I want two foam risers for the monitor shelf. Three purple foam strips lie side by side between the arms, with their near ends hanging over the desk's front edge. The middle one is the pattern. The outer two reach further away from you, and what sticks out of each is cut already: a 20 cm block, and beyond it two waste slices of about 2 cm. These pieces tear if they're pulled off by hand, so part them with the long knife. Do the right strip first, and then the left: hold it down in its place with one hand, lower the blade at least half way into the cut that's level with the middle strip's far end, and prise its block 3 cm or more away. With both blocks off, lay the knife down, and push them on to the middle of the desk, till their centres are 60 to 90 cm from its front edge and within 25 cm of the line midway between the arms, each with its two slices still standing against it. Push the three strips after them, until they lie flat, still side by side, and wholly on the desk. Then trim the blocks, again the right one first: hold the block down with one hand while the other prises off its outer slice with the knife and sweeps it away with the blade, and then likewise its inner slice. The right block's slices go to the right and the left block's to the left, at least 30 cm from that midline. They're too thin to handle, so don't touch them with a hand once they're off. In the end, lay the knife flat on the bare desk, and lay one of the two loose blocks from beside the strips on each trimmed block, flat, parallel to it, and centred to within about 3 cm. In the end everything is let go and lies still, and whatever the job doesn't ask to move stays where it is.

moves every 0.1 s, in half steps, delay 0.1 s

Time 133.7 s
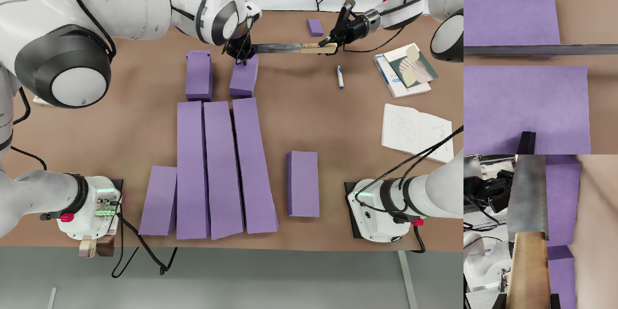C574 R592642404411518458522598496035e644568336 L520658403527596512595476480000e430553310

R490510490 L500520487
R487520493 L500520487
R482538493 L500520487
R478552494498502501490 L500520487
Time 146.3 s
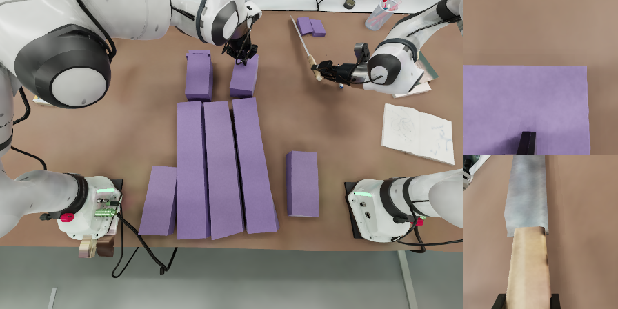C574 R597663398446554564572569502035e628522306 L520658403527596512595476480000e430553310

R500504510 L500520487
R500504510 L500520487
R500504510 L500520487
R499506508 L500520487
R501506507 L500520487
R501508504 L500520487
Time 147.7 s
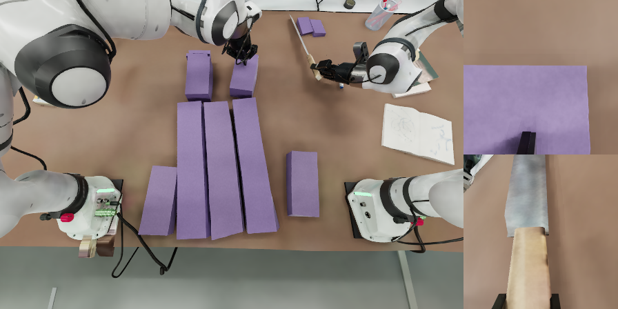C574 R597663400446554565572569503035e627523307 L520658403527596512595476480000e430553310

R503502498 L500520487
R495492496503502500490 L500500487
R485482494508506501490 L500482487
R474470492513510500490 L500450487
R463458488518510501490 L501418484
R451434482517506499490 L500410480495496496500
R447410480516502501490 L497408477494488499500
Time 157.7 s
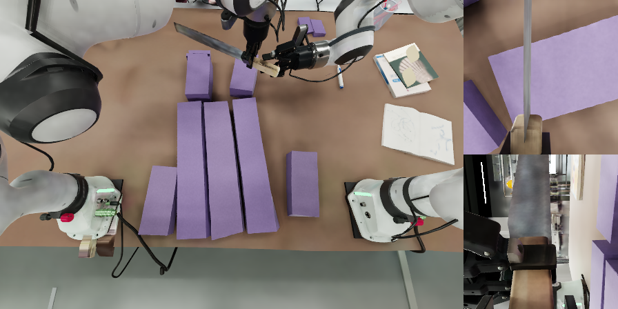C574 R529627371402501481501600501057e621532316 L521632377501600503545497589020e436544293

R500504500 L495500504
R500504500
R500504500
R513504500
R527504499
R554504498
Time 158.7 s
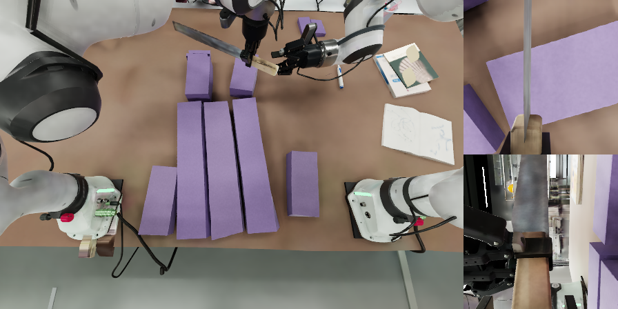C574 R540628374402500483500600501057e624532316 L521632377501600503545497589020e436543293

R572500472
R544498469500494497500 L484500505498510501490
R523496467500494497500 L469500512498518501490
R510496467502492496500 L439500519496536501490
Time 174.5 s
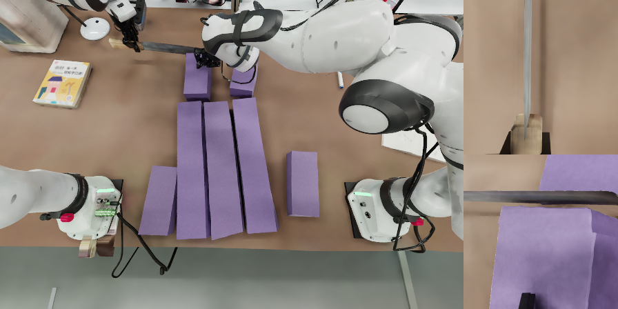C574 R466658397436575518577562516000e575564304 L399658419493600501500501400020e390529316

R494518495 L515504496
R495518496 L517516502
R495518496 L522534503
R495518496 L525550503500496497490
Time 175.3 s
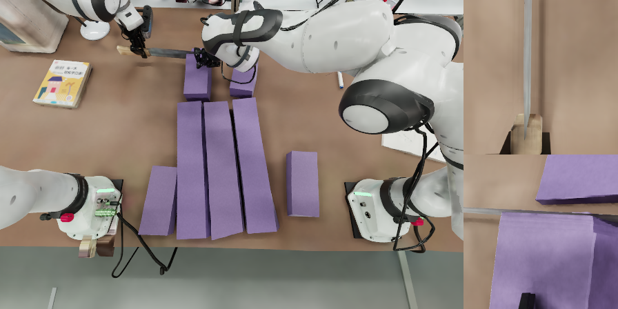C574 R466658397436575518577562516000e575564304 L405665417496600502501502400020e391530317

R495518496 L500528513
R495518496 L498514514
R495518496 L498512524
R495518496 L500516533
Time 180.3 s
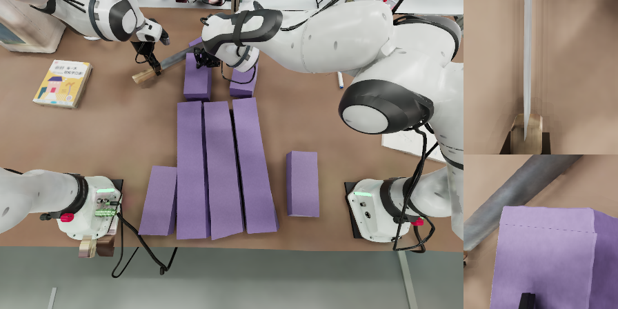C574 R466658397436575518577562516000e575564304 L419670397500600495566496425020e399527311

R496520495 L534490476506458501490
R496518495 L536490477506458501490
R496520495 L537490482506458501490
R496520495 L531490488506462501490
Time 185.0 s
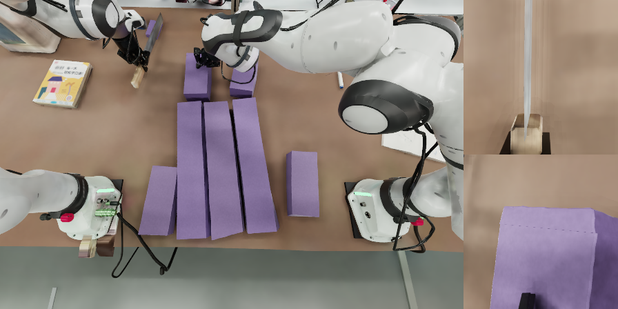C574 R466658397436575518577562516000e575565304 L403667401502600498599498487020e397526310

R496520495 L550464489
R496520495 L563440487494500502490
R496520495 L566408484
R496520495 L567382481
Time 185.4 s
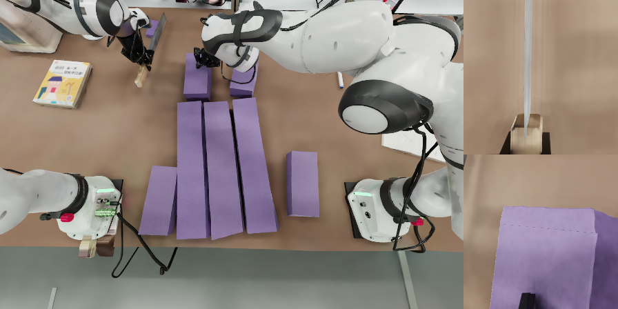C574 R466658397436575518577562516000e575565304 L410664401500600497599499488020e398524308

R496520495 L550384479
R496520495 L533396477496502498490
R496520495 L497426470496512498490
R496520495 L468454462494520499490
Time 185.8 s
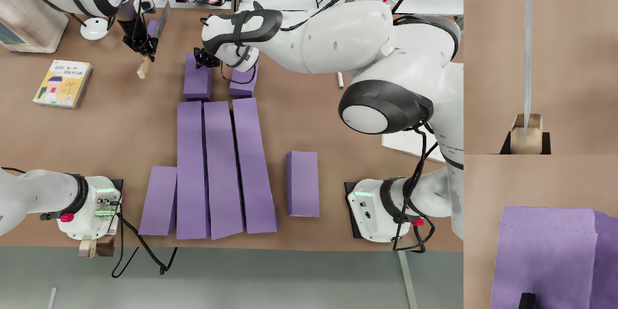C574 R466658397436575518577562516000e575565304 L417650400500600497599499487020e397520303

R496520495 L436470453493534501490
R496520495 L415476442493548501490
R496520495 L402472442492558499490
R496520495 L398466443490562497490
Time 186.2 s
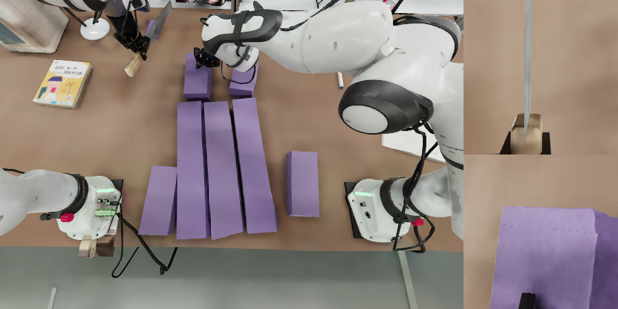C574 R466658397436575518577562516000e575565304 L409648398497600495596502472020e394518300

R496520495 L405462455490564497490
R496520495 L412462465490566497490
R496520495 L424462480492568499490
R496520495 L434466490492568499490
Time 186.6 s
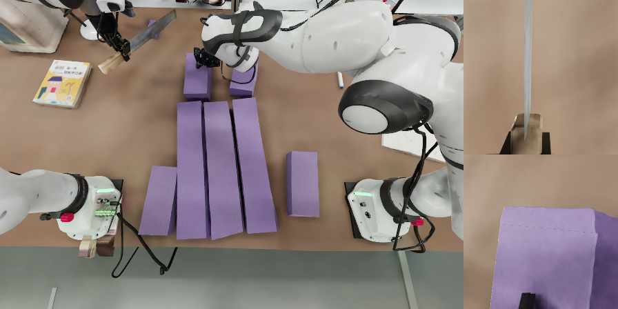C574 R466658397436575518577562516000e575565304 L392644395493600493581501441020e387515298

R496520495 L448468505492568499490
R496520495 L457468516493568501490
R496520495 L468466530491568502490
R496520495 L477464543492566503490
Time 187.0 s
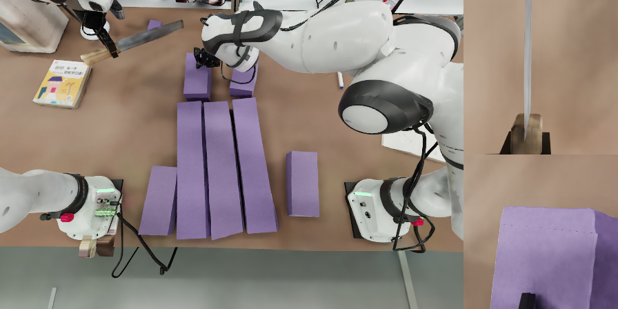C574 R466658397436575518577562516000e575565304 L384641398489599494557501418020e385514298

R496520495 L493468553492566503490
R496520495 L503474563492568503490
R496520495 L520482568492566506490
R496520495 L528486569492564506490
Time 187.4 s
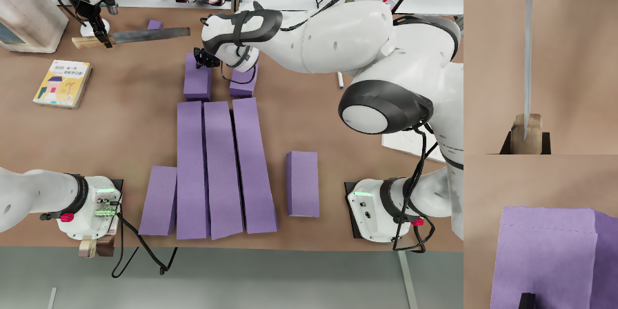C574 R466658397436575518577562516000e575565304 L382636406486599497529502404020e385515300

R496520495 L532498561492554506490e513530543
R496520495 L531506550494544505490
R496520495 L520524530494530502490
R496520495 L509536515493518501490
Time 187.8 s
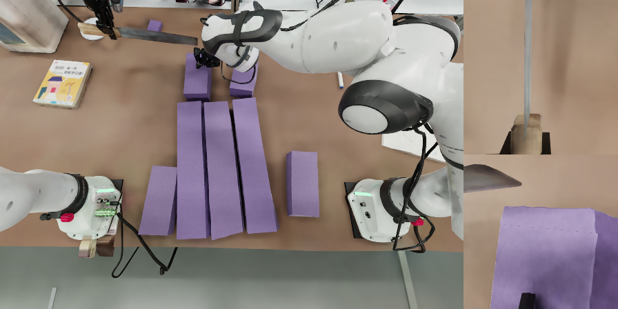C574 R466658397436575518577562516000e575565304 L387637414482598500507501400020e387519305

R496520495 L503528508494512499490
R496520495 L502518506496510498490
R496520495 L505506506498508497490
R496520495 L506498505498508497490
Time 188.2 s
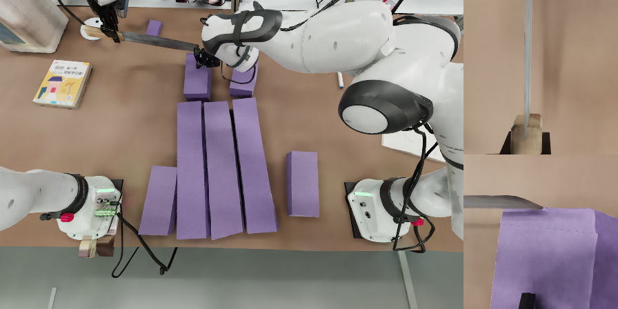C574 R466658397436575518577562516000e575565304 L386641414481598499505500400020e388521307

R496520495 L506496505498506497490
R496520495 L507496502498506497490
R496520495 L506498501498506497490
R496520495 L506500498
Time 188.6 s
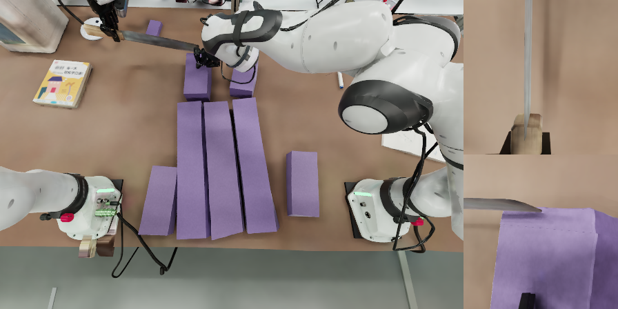C574 R466658397436575518577562516000e575565304 L387640415482598500503500400020e388521307

R496520495 L505502496
R496520495 L505502496
R496520495 L505502496
R496520495 L503502498
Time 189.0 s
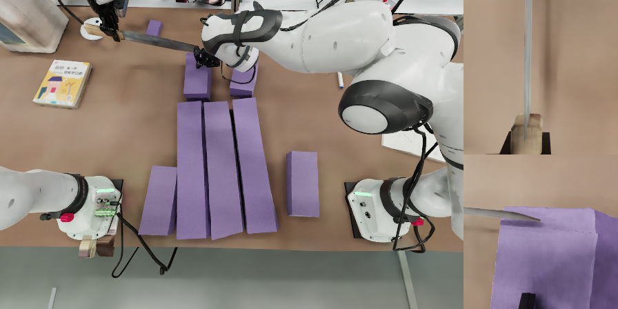C574 R466658397436575518577562516000e575565304 L387640415482598499501499400020e387521307

R496520495
R496518495
R496520495
R498520494
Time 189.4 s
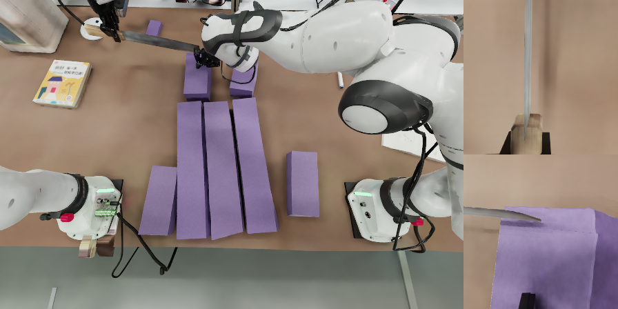C574 R466658397436575518577562516000e575565304 L387641415483599499502499400020e388521308

R498520494
R498520494 L500506500
R498520494 L500514500503500500490
R498520494 L503522500
R498520494 L502526503506500498490
R498520494 L505530504508500497490
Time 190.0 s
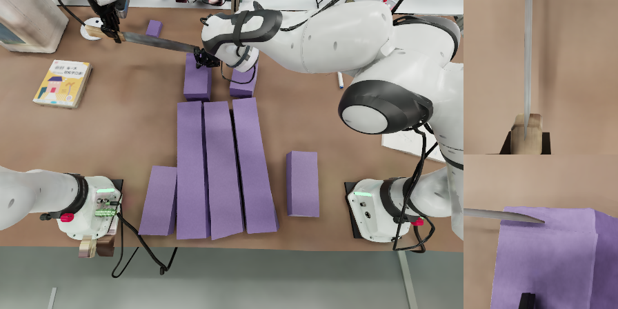C574 R466658397436574518577562516000e575565304 L387642415483598498502499400020e388522308

R498520494 L504530502508498497490
R498520494 L503522498505498496490
R498520494 L501514494
R498520494 L500510500
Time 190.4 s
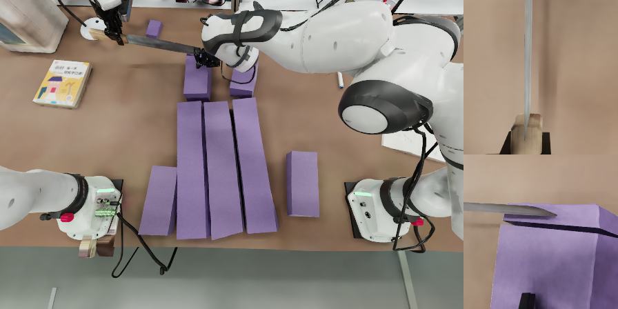C574 R466658397436574518577562516000e575565304 L388645416484599499503500400020e388523310

R498520494 L502510506
R498520494 L503512513
R498520494 L503514520
R498520494 L502514529
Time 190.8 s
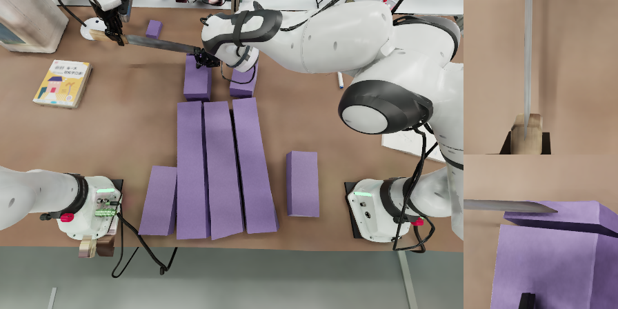C574 R466658397436574518577562516000e575565304 L388646416484599499503500400020e388523310

R498520494 L503514536
R498520494 L502514539
R498520494 L501514540
R498520494 L501502537
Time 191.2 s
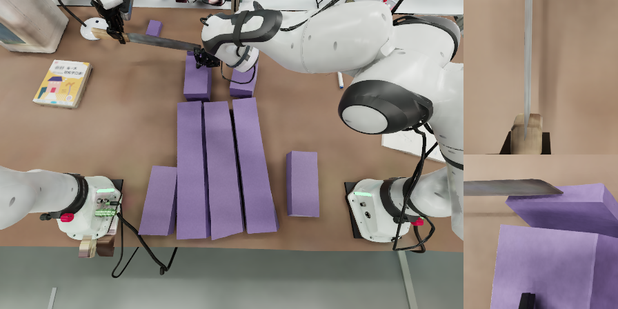C574 R466658397436574518577562516000e575565304 L388647421485599501503501400020e389526313

R498520494 L501490537
R498520494 L501474534
R498520494 L501462534
R498520494 L501470524
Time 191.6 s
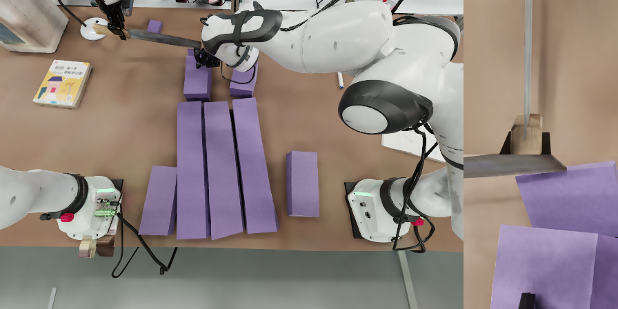C574 R466658397436574518577562516000e575565304 L388645426484599501503501400020e389528315

R498520494 L501482514
R498520494 L502494506
R498520494
R498520494
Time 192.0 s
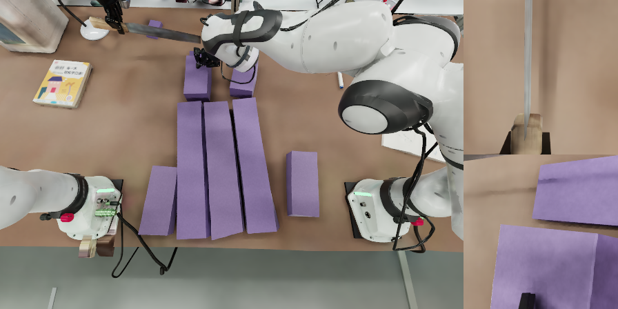C574 R466658397436574518577562516000e575565304 L388642428485599501503501400020e389528316

R498520494
R498520494
R498520494
R498520494
R498520494
R498520494
R498520494
R498520494 L505514486500500497490
R498520494 L510530474501500494490
R498520494 L520554454501500489490
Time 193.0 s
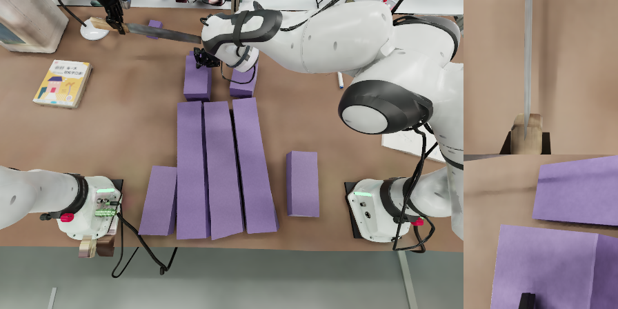C574 R466658397436574518577562516000e575565304 L389644427485599500503501400020e389529316

R498520494 L527574436502502486490
R498520494 L530572431502502486490
R498520494 L532560430501502489490
R498520494 L534534436501502492490
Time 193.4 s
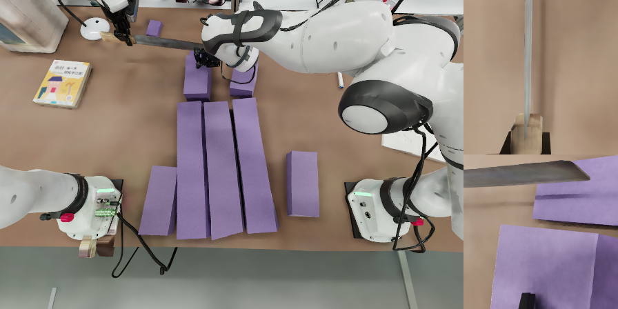C574 R466658397436574518577562516000e575565304 L393655421491600500503500400020e389529316

R498520494 L536514442504502495490
R498520494 L527496456
R498520494 L516488465
R498520494 L515494473
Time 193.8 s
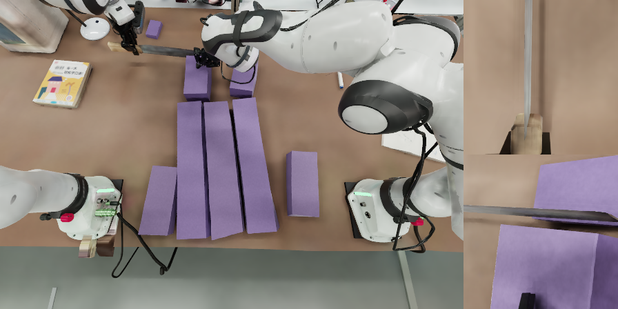C574 R466658397436574518577562516000e575565304 L397659416493600500501500400020e390528315

R498520494 L518506478
R498520494 L522526480
R498520494 L525540480503496498490
R498520494 L523554484504496495490
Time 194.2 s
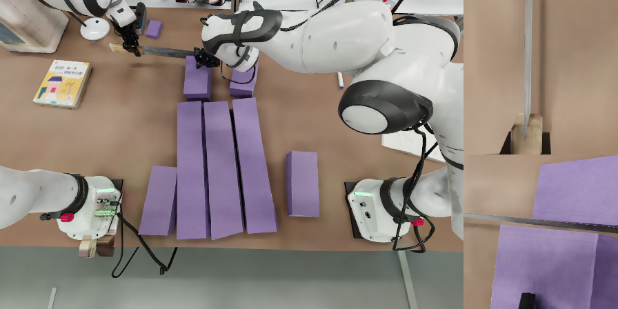C574 R466658397436574518577562516000e575565304 L400660415494600500500500400020e390528315

R498520494 L519564488502496493490
R498520494 L511552491504496495490
R498520494 L502534493
R498520494 L499516496
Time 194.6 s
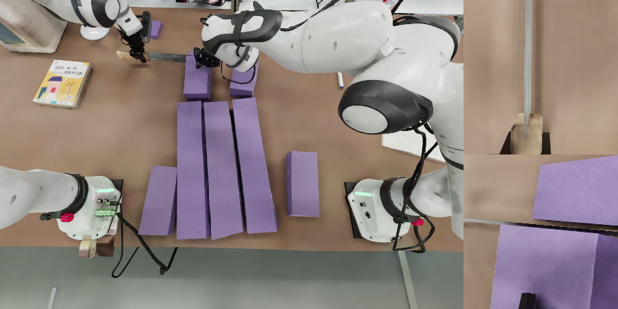C574 R466658397436574518577562516000e575565304 L402668414496600500502500400020e391530317

R498520494 L498502497
R498520494 L499500506
R498520494 L501502514
R498520494 L502504522
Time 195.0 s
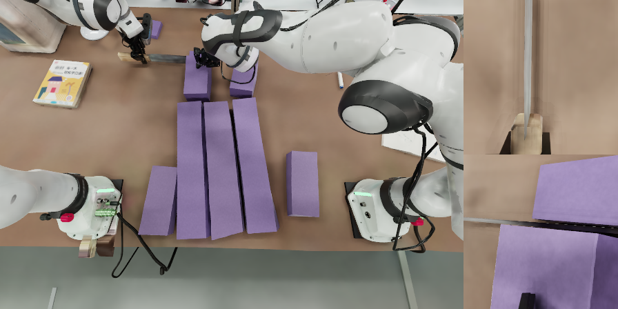C574 R466658397436574518577562516000e575565304 L402668414497600501503501400020e391531318

R498520494 L500506530
R498520494 L501508537
R498520494 L501510540
R498520494 L502510529
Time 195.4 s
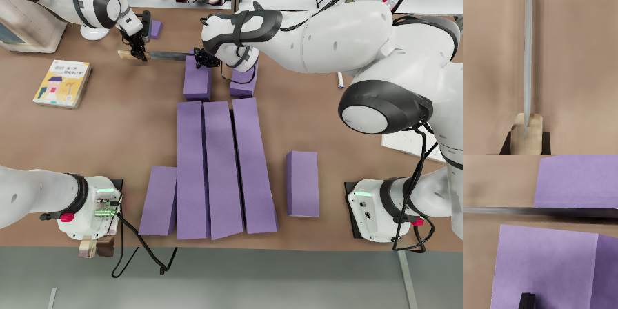C574 R466658397436574518577562516000e575565304 L402668418497600502503502400020e391532319

R498520494 L502510519
R498520494 L502508509
R498520494 L502506503
R498520494 L502504499
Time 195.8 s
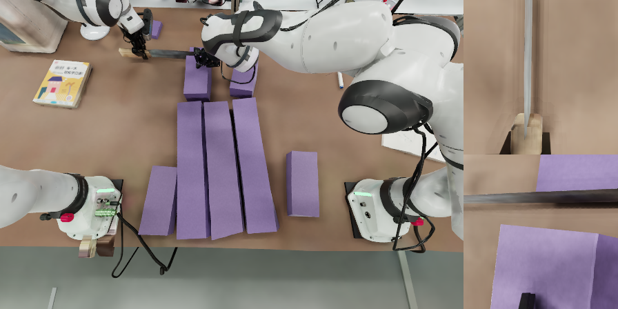C574 R466658397436574518577562516000e575565304 L402669421497600503503503400020e391535321

R498520494
R498520494
R498520494
R498520494
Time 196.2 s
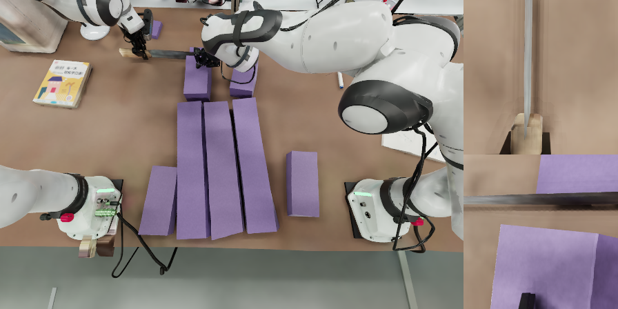C574 R466658397436574518577562516000e575565304 L402669421497600502502502400020e391535321

R498520494
R498520494
R498520494
R498520494
R498520494 L500500487496492498490
R498520494 L500500474496482498490
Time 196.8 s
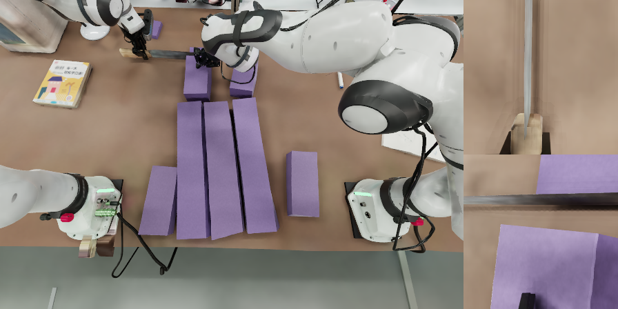C574 R466658397436574518577562516000e575565304 L402669421497600501503501400020e391535321

R498520494 L505500458493472498490
R498520494 L508498445494462499490
R498520494 L513496432497456500490
R498520494 L518490423498454501490
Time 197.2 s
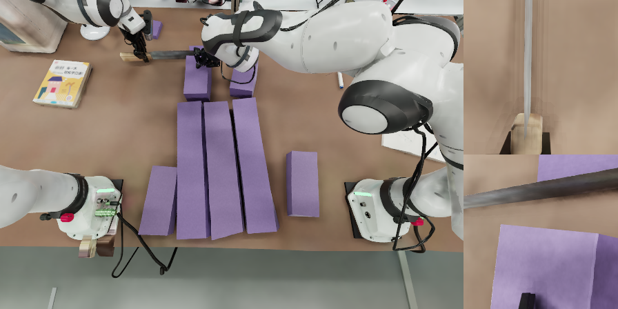C574 R466658397436574518577562516000e575565304 L403671417500600497517497401020e392534321

R498520494 L520484418500454503490
R498520494 L519480420502454503490
R498520494 L518478423505452504490
R498520494 L518480425505452504490
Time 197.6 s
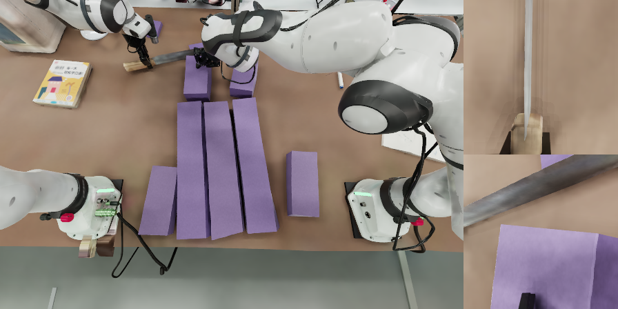C574 R466658397436574518577562516000e575565304 L408671408500600495537495407020e394532317

R498520494 L519480427505454504490
R498520494 L522480430505454504490
R498520494 L523482434505454504490
R498520494 L525482438505454504490
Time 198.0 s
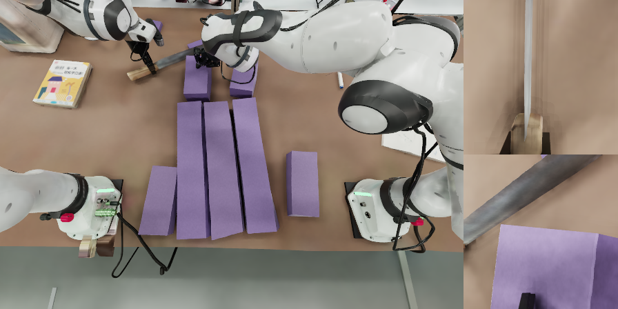C574 R466658397436574518577562516000e575565304 L413671401500600495553496415020e397529313

R498520494 L528482441505454504490
R498520494 L527482444504454502490
R498520494 L530482447504454502490
R498520494 L530482451504454502490
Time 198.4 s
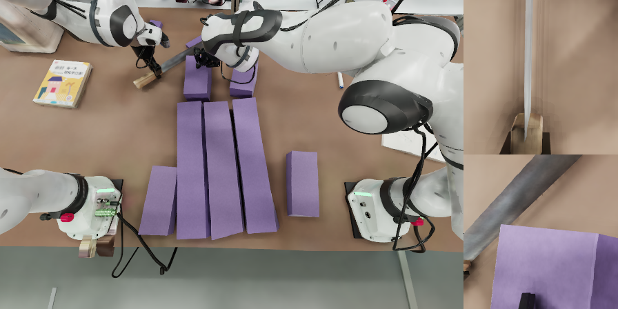C574 R466658397436574518577562516000e575565304 L420671394501600495571496430020e400526310

R498520494 L530482454505456504490
R498520494 L531482458507456502490
R498520494 L517482467507458502490
R498520494 L502482476507462502490
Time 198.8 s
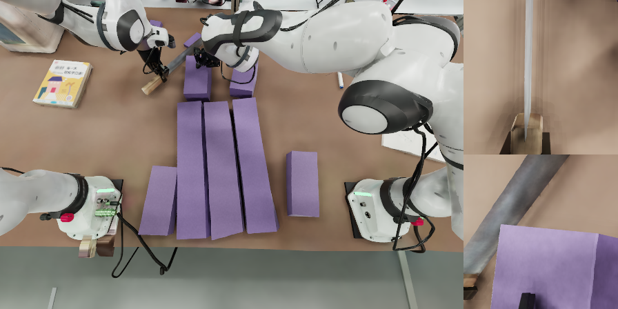C574 R466658397436574518577562516000e575565304 L426671389501600495584496445020e403526307

R498520494 L483482488506464501490
R498520494 L469480496504464502490
R498520494 L462480499504464502490
R498520494 L460482498504466502490
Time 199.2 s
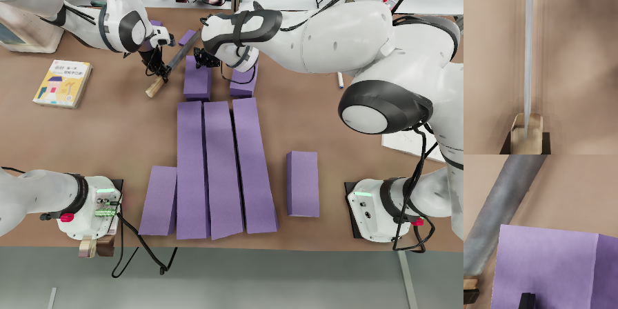C574 R466658397436574518577562516000e575565304 L425671390502600495591497459020e404526306

R498520494 L464482495504466502490
R498520494 L467484493504466502490
R498520494 L467484493504466502490
R498520494 L465486491504466502490
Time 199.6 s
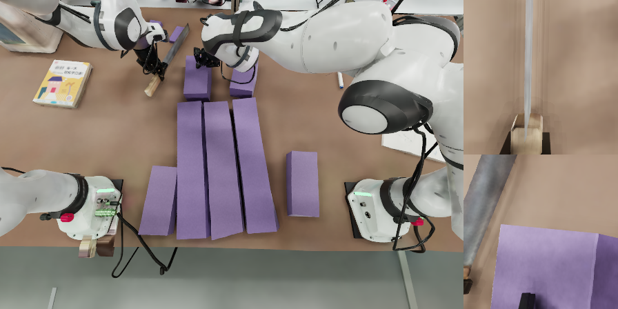C574 R466658397436574518577562516000e575565304 L421670391502600496596497472020e403525307

R498520494 L467486490504468502490
R498520494 L469486489502472503490
R498520494 L477486487502480503490
R498520494 L485486487504486502490e486482485
